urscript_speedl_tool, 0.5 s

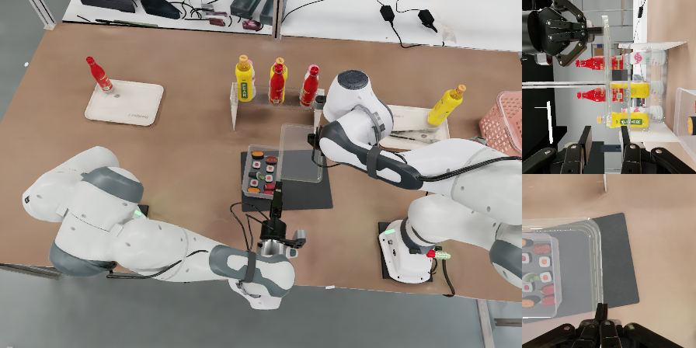R 220 924 497, 0 100 0, 99 0 -11, 1. L 70 935 375, 12 -1 99, 0 100 1, 34. Camera 1181, 2 91 41, 100 -2 0

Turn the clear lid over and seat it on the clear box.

speedl(in_tool([-0.001, 0.001, 0.000, 0.00, 0.01, 0.00]), a=5) # right
rq_move(255) # right
speedl(in_tool([0.002, -0.002, 0.060, 0.00, 0.00, 0.00]), a=5) # left
rq_move(157) # left
